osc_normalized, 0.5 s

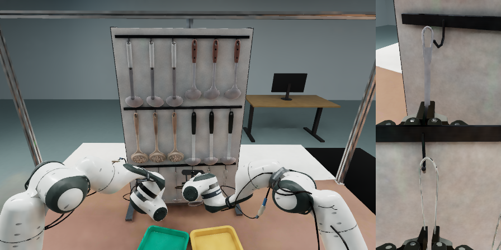R 658 -22 231, 86 -5 -50, -4 -100 3, 11. L 614 283 238, 86 44 -25, 46 -89 -1, 6. Camera -394 -2 1057, 92 1 -38, 2 -100 0

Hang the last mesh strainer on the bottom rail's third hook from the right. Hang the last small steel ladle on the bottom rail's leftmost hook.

[0.003, 0.001, -0.003, 0.000, 0.000, 0.000, 1.00, 0.003, -0.001, 0.000, 0.000, 0.000, 0.000, 1.00]
